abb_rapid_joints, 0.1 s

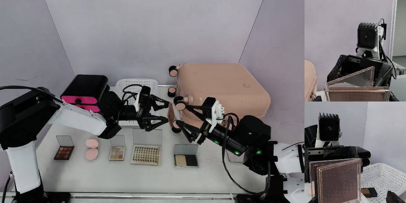R joints 59 59 21 46 3 -6, 190 -104 303, 55 82 13, 82 -57 10, 69. L joints -51 110 56 76 49 -18, 197 -43 312, -21 -95 25, -98 21 0, 68. Camera -166 0 682, 75 1 -67, 1 -100 0
T_ROB_R: MoveAbsJ [59.4,59.3,20.5,46.2,3.1,-6.5], vmax, fine, tool0;
T_ROB_R: g_MoveTo 69.0;
T_ROB_L: MoveAbsJ [-51.0,109.8,55.6,76.2,48.9,-17.5], vmax, fine, tool0;
T_ROB_L: g_MoveTo 67.6;

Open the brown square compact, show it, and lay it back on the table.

T_ROB_R: MoveAbsJ [51.0,56.3,20.9,41.9,-6.5,-4.6], vmax, fine, tool0;
T_ROB_R: g_MoveTo 55.4;
T_ROB_L: MoveAbsJ [-50.9,109.8,55.6,76.2,50.1,-17.7], vmax, fine, tool0;
T_ROB_L: g_MoveTo 54.4;
